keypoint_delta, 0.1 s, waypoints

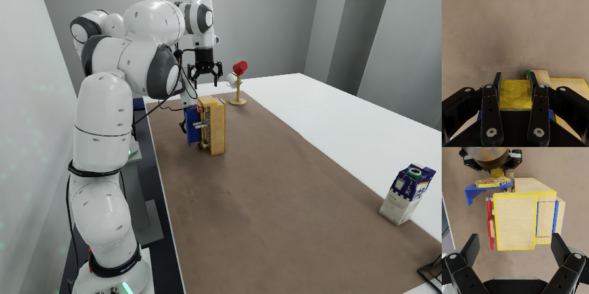R -66 324 1010, 2 100 1, 94 -2 33, 86. L -136 607 1060, 10 94 -32, 93 2 36, 39. Camera 647, 0 53 85, 100 0 0

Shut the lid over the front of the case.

R500500501495501498504500501 L500500501519501509480500494
